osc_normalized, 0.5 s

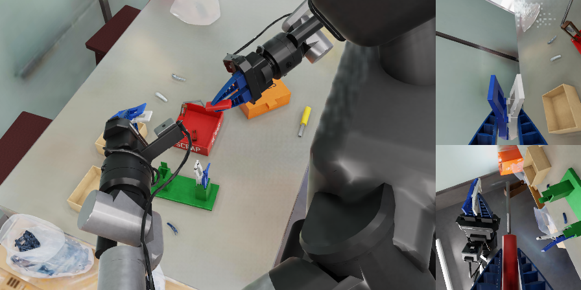R 319 -158 205, 48 86 -17, -34 0 -94, 16. L 466 -29 239, 45 -86 -23, -46 -1 -89, 19. Camera 85 414 937, 22 -53 -82, -92 -38 0

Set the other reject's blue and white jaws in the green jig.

[-0.012, -0.337, -0.297, -0.095, 0.244, 0.079, 1.00, -0.142, 0.027, -0.194, -0.138, 0.521, -0.021, 1.00]
